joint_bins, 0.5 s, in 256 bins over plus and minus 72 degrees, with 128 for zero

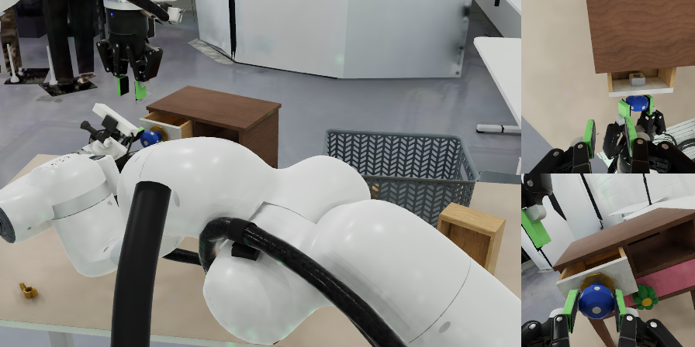R joints 74 56 -19 -59 -76 103 139, 585 189 202, 93 -36 1, -33 -85 -40, 38. L joints -26 22 12 -66 -3 85 7, 621 226 286, -6 2 -100, -37 -93 0, 34. Camera -410 -157 671, 88 12 -46, 13 -99 0

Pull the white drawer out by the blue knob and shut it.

122 131 127 133 127 133 126 1 128 128 128 128 128 128 128 106
